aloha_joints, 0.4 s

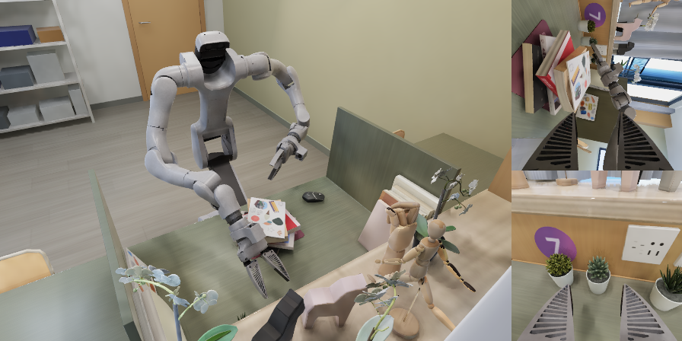R joints -48 -23 -26 -92 41 -46 -18, 590 -126 90, 79 18 -58, 22 -98 -1, 86. L joints 134 53 -19 -120 -122 37 -26, 154 114 195, 57 -81 -11, 17 -1 98, 74. Base. Camera 1091 -468 948, -73 39 -56, 47 88 0
[2.335, 0.921, -0.335, -2.094, -2.129, 0.654, -0.450, 0.61, -0.845, -0.403, -0.451, -1.609, 0.715, -0.807, -0.316, 0.71, 0.000, 0.000, 0.000]

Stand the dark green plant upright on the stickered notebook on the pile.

[2.354, 0.919, -0.358, -2.105, -2.137, 0.660, -0.447, 0.62, -0.839, -0.398, -0.453, -1.588, 0.706, -0.797, -0.316, 0.73, 0.000, 0.000, 0.000]
